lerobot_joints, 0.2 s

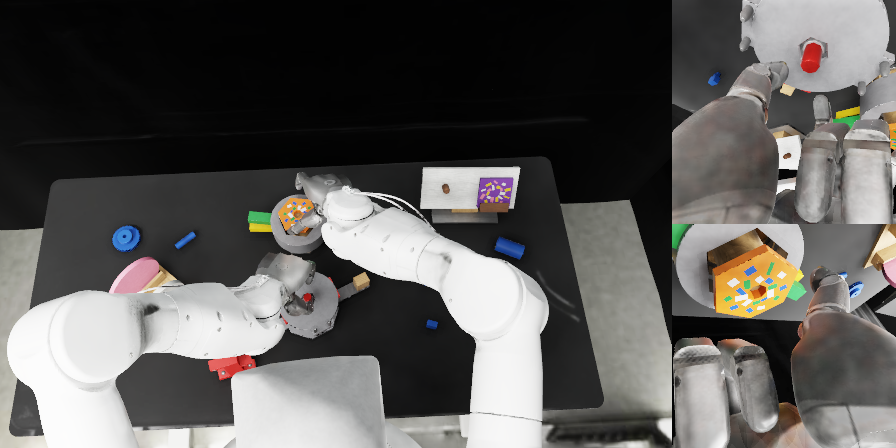R joints 107 -13 -41 66 -44 -8 -22, 609 -4 124, 7 34 -94, -97 26 2, 90, tips -70 -39 199, -69 -147 198, -30 -76 98, -10 -80 91, 9 -86 81. L joints 127 -13 -55 107 -45 -25 -29, 428 3 128, -3 -17 -99, 100 -6 -2, 36, tips -48 74 194, -46 118 194, -25 80 97, -5 82 92, 13 87 82. Camera 69 -34 1240, 41 -3 -91, -10 -99 -2
{"right_j1.pos": 107.5, "right_j2.pos": -13.3, "right_j3.pos": -41.1, "right_j4.pos": 65.9, "right_j5.pos": -43.7, "right_j6.pos": -8.5, "right_j7.pos": -21.7, "right_grip.pos": 95, "right_thumb_x.pos": -70.4, "right_thumb_y.pos": -38.7, "right_thumb_z.pos": 198.6, "right_index_x.pos": -69.2, "right_index_y.pos": -146.7, "right_index_z.pos": 198.5, "right_middle_x.pos": -30.0, "right_middle_y.pos": -75.9, "right_middle_z.pos": 98.0, "right_ring_x.pos": -9.8, "right_ring_y.pos": -79.9, "right_ring_z.pos": 91.5, "right_little_x.pos": 9.1, "right_little_y.pos": -86.0, "right_little_z.pos": 81.1, "left_j1.pos": 126.6, "left_j2.pos": -13.2, "left_j3.pos": -55.3, "left_j4.pos": 107.0, "left_j5.pos": -45.4, "left_j6.pos": -25.2, "left_j7.pos": -28.8, "left_grip.pos": 36, "left_thumb_x.pos": -47.7, "left_thumb_y.pos": 73.7, "left_thumb_z.pos": 194.0, "left_index_x.pos": -46.4, "left_index_y.pos": 117.8, "left_index_z.pos": 194.3, "left_middle_x.pos": -24.8, "left_middle_y.pos": 79.9, "left_middle_z.pos": 96.5, "left_ring_x.pos": -5.0, "left_ring_y.pos": 82.0, "left_ring_z.pos": 91.7, "left_little_x.pos": 13.4, "left_little_y.pos": 87.2, "left_little_z.pos": 81.7}

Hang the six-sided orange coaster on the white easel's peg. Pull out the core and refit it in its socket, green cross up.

{"right_j1.pos": 105.8, "right_j2.pos": -12.7, "right_j3.pos": -41.4, "right_j4.pos": 64.5, "right_j5.pos": -44.1, "right_j6.pos": -9.2, "right_j7.pos": -21.2, "right_grip.pos": 97, "right_thumb_x.pos": -70.1, "right_thumb_y.pos": -39.5, "right_thumb_z.pos": 198.9, "right_index_x.pos": -69.2, "right_index_y.pos": -146.6, "right_index_z.pos": 198.5, "right_middle_x.pos": -30.0, "right_middle_y.pos": -75.8, "right_middle_z.pos": 98.1, "right_ring_x.pos": -9.8, "right_ring_y.pos": -79.9, "right_ring_z.pos": 91.5, "right_little_x.pos": 9.1, "right_little_y.pos": -86.0, "right_little_z.pos": 81.1, "left_j1.pos": 124.9, "left_j2.pos": -12.5, "left_j3.pos": -56.0, "left_j4.pos": 106.1, "left_j5.pos": -46.0, "left_j6.pos": -26.5, "left_j7.pos": -28.8, "left_grip.pos": 38, "left_thumb_x.pos": -47.7, "left_thumb_y.pos": 73.7, "left_thumb_z.pos": 193.9, "left_index_x.pos": -46.1, "left_index_y.pos": 117.0, "left_index_z.pos": 194.1, "left_middle_x.pos": -24.8, "left_middle_y.pos": 79.9, "left_middle_z.pos": 96.5, "left_ring_x.pos": -5.0, "left_ring_y.pos": 82.0, "left_ring_z.pos": 91.7, "left_little_x.pos": 13.4, "left_little_y.pos": 87.2, "left_little_z.pos": 81.7}
